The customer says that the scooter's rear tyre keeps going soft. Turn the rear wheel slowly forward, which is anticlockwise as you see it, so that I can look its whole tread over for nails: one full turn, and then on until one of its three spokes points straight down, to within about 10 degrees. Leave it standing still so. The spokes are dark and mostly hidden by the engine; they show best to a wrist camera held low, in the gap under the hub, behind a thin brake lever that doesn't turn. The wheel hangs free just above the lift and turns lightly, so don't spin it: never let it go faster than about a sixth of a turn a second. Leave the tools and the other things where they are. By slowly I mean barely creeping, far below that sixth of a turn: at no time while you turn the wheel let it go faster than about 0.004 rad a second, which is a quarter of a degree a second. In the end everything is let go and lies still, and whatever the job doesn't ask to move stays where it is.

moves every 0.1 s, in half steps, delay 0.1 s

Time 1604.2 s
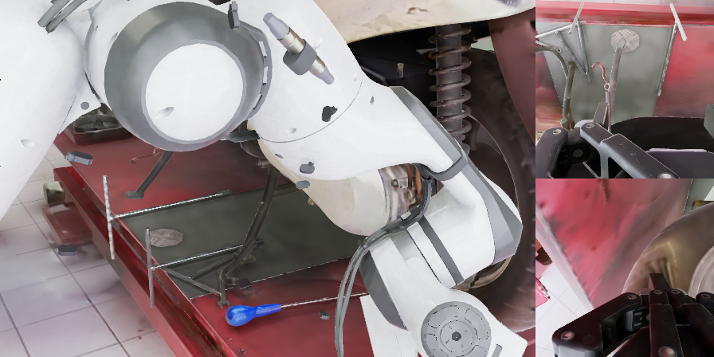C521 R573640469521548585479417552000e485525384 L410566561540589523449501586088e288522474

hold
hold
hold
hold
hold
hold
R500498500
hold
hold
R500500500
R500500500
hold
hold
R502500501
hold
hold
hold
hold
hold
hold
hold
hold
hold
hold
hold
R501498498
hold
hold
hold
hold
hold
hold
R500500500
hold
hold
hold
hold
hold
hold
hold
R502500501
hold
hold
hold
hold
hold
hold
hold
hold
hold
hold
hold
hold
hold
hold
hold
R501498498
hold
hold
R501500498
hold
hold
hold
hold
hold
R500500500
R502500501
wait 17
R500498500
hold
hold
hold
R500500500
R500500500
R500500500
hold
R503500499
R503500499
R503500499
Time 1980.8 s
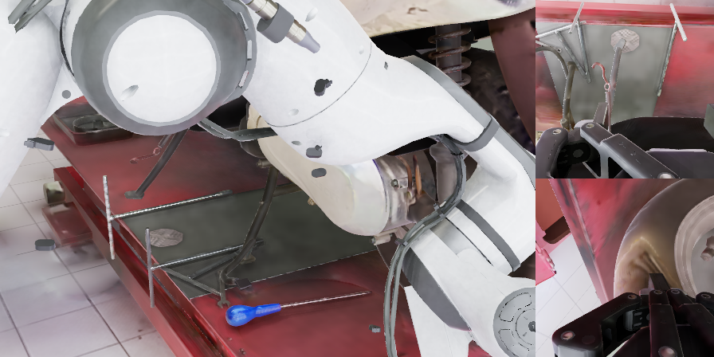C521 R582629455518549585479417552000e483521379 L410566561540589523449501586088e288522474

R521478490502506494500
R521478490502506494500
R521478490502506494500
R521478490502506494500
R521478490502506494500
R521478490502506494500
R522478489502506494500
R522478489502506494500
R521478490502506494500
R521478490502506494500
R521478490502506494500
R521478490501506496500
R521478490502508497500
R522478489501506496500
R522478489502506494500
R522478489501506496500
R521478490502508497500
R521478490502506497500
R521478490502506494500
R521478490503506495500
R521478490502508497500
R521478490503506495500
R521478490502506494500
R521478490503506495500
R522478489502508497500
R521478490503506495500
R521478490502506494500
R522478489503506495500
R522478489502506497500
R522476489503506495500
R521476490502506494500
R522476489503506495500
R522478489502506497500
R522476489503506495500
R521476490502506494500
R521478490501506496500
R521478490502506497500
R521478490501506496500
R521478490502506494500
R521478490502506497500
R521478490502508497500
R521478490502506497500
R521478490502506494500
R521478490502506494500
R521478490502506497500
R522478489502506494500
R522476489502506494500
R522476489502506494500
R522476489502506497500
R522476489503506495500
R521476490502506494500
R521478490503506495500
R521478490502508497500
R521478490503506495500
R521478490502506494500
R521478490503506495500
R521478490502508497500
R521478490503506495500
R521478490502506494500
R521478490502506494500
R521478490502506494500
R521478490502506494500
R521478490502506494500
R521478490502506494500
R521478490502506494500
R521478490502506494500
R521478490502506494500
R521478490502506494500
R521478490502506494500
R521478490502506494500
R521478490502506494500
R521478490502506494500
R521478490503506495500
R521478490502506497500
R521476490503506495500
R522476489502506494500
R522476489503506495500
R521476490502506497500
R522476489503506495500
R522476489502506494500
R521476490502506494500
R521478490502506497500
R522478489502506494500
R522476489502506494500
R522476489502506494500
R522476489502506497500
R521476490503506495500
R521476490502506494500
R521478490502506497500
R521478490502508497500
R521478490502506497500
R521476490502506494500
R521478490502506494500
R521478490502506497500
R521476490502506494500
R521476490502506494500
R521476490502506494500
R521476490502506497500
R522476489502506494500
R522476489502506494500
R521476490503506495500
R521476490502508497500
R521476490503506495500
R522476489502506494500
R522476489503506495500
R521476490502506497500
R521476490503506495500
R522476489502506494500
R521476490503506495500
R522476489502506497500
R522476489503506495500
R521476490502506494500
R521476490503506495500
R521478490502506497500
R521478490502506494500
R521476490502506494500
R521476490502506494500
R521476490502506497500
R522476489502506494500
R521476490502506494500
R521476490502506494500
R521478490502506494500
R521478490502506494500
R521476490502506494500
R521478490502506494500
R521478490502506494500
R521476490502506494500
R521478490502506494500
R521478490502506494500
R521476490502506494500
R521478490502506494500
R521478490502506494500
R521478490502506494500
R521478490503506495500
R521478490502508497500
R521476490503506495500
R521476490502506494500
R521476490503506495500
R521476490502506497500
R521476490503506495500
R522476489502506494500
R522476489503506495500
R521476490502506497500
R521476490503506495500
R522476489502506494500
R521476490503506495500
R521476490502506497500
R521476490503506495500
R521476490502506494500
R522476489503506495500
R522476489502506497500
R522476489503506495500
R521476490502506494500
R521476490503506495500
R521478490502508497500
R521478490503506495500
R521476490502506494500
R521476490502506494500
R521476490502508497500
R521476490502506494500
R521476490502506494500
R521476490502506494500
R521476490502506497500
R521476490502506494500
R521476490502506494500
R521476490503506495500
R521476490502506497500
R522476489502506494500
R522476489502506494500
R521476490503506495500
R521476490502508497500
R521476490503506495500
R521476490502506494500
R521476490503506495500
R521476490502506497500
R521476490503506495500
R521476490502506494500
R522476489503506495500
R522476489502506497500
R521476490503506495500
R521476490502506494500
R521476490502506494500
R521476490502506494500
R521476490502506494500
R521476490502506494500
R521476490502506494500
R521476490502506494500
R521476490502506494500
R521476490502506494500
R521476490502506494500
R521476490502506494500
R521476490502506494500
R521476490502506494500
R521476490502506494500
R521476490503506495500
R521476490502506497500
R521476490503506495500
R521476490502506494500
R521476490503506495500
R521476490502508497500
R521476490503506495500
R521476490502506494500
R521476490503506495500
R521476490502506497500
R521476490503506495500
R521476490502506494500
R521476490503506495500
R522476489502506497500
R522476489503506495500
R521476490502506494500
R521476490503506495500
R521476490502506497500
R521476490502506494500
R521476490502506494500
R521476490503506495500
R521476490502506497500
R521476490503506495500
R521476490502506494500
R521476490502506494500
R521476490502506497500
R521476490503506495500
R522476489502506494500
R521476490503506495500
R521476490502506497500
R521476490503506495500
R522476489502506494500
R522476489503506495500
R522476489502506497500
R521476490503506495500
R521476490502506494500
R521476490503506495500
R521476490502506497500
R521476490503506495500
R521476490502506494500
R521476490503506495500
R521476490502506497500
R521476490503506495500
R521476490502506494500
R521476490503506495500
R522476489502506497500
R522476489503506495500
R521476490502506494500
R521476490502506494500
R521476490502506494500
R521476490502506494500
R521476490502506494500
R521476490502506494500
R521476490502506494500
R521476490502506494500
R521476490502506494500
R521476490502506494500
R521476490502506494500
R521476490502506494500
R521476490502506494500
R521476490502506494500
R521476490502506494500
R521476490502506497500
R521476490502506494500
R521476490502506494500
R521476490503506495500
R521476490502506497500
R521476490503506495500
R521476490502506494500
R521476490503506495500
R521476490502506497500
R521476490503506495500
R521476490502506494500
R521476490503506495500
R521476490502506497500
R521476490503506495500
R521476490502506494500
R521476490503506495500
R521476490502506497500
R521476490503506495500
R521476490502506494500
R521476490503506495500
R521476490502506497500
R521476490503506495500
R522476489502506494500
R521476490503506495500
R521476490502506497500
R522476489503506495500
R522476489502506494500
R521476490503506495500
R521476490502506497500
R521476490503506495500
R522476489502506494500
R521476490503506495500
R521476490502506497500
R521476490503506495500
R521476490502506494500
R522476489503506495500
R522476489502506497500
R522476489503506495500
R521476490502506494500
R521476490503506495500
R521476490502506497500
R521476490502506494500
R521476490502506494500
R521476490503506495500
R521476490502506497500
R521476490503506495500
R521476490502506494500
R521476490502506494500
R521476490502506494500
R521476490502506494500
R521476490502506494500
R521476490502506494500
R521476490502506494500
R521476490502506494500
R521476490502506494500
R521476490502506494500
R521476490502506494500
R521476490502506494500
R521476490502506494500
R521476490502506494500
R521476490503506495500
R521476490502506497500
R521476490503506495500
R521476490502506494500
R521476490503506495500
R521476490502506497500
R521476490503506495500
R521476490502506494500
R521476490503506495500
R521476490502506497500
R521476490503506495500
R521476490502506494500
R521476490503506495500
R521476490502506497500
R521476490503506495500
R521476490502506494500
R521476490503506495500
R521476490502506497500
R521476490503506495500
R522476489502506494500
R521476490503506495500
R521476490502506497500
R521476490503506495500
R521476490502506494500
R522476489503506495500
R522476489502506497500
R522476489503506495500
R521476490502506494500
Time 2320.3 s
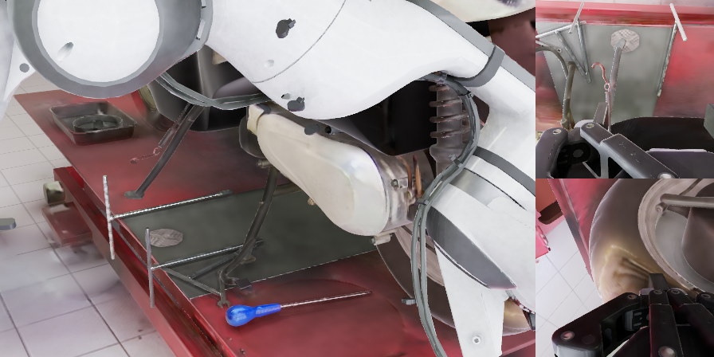C521 R587610446519550585480418553000e477514374 L410566561540589523449501586088e288522474

R513476502503504495500
R513476502503502492500
R513476502503504495500
R513476502505504496500
R513476502503504495500
R513476502503502492500
R513476502503504495500
R513476502505504496500
R513476502503504495500
R514474500504502493500
R513476502503504495500
R513476502505504496500
R513476502503504495500
R513476502504502493500
R513474502503504495500
R513474502505504496500
R513474502503504495500
R513474502504502493500
R513474502503504495500
R513474502505504496500
R513474502503504495500
R513476502504502493500
R513474502503504495500
R513474502504504498500
R513474502503504495500
R513474502503502492500
R513476502503504495500
R513476502505504496500
R513476502503504495500
R513476502504502493500
R513476502503504495500
R513476502505504496500
R513476502503504495500
R513476502504502493500
R513476502504502493500
R513476502504502493500
R513476502504502493500
R513476502504502493500
R513476502504502493500
R513476502504502493500
R513476502504502493500
R513476502504502493500
R513476502504502493500
R513476502504502493500
R513476502504502493500
R513476502504502493500
R513476502504502493500
R513476502503504495500
R513476502505504496500
R513476502503504495500
R513476502504502493500
R513476502503504495500
R513476502505504496500
R513476502503504495500
R513476502504502493500
R513476502503504495500
R513476502505504496500
R513476502503504495500
R513474502504502493500
R513474502503504495500
R513474502505504496500
R513474502503504495500
R513474502504502493500
R513474502503504495500
R513474502505504496500
R513476502503504495500
R513476502504502493500
R513474502503504495500
R513474502504504498500
R513474502503504495500
R513474502504502493500
R513476502503504495500
R513476502505504496500
R513476502503504495500
R513476502503502492500
R513476502503504495500
R513476502505504496500
R513476502503504495500
R513476502504502493500
R513476502503504495500
R513476502505504496500
R513476502503504495500
R513476502504502493500
R513476502503504495500
R513474502505504496500
R513474502503504495500
R513474502504502493500
R513474502503504495500
R513474502505504496500
R513476502503504495500
R513474502504502493500
R513474502503504495500
R513474502505504496500
R513474502503504495500
R513476502504502493500
R513476502504502493500
R513476502504502493500
R513476502504502493500
R513476502504502493500
R513476502504502493500
R513474502504502493500
R513476502504502493500
R513476502504502493500
R513476502504502493500
R513476502504502493500
R513476502504502493500
R513476502504502493500
R513476502504502493500
R513476502503504495500
R513476502504504498500
R513476502503504495500
R513476502503502492500
R513476502503504495500
R513476502505504496500
R513476502503504495500
R513474502503502492500
R513474502503504495500
R513476502505504496500
R513476502503504495500
R513476502504502493500
R513476502503504495500
R513476502505504496500
R513476502503504495500
R513476502504502493500
R513476502503504495500
R513476502505504496500
R513476502503504495500
R513476502504502493500
R513476502503504495500
R513474502505504496500
R513474502503504495500
R513474502504502493500
R513474502503504495500
R513474502505504496500
R513476502503504495500
R513476502504502493500
R513474502503504495500
R513474502504504498500
R513474502503504495500
R513476502504502493500
R513476502503504495500
R513476502505504496500
R513476502503504495500
R513476502503502492500
R513476502503504495500
R513476502505504496500
R513476502503504495500
R513476502504502493500
R513476502503504495500
R513476502505504496500
R513476502503504495500
R513476502504502493500
R513476502503504495500
R513474502505504496500
R513474502503504495500
R513474502504502493500
R513474502504502493500
R513476502504502493500
R513476502503502492500
R513476502503502492500
R513476502503502492500
R513476502504502493500
R513476502504502493500
R513476502504502493500
R513476502504502493500
R513476502504502493500
R513476502504502493500
R513476502504502493500
R513476502504502493500
R513476502503504495500
R513476502504504498500
R513476502503504495500
R513476502504502493500
R513476502503504495500
R513476502505504496500
R513476502503504495500
R513476502503502492500
R513476502503504495500
R513476502505504496500
R513476502503504495500
R513476502503502492500
R513476502503504495500
R513476502505504496500
R513476502503504495500
R513476502503502492500
R513476502503504495500
R513476502505504496500
R513476502503504495500
R513476502503502492500
R513476502503504495500
R513476502505504496500
R513476502503504495500
R513476502504502493500
R513476502503504495500
R513476502505504496500
R513476502503504495500
R513476502504502493500
R513476502503504495500
R513474502505504496500
R513476502503504495500
R513476502504502493500
R513474502503504495500
R513474502505504496500
R513474502503504495500
R513474502504502493500
R513474502503504495500
R513476502504504498500
R513476502503504495500
R513476502503502492500
R513476502503504495500
R513476502505504496500
R513476502503504495500
R513476502503502492500
R513476502503504495500
R513476502505504496500
R513476502503504495500
R513476502503502492500
R513476502503502492500
R513476502503502492500
R513476502503502492500
R513476502504502493500
R513476502504502493500
R513476502504502493500
R513476502504502493500
R513476502504502493500
R513476502504502493500
R513476502504502493500
R513476502504502493500
R513476502504502493500
R513476502504502493500
R513476502503504495500
R513476502505504496500
R513476502503504495500
R513476502504502493500
R513476502503504495500
R513476502505504496500
R513476502503504495500
R513476502504502493500
R513476502503504495500
R513476502504504498500
R513476502503504495500
R513476502504502493500
R513476502503504495500
R513476502505504496500
R513476502503504495500
R513476502503502492500
R513476502503504495500
R513476502505504496500
R513476502503504495500
R513476502503502492500
R513476502503504495500
R513476502505504496500
R513474502503504495500
R513474502503502492500
R513474502503504495500
R513476502505504496500
R513476502503504495500
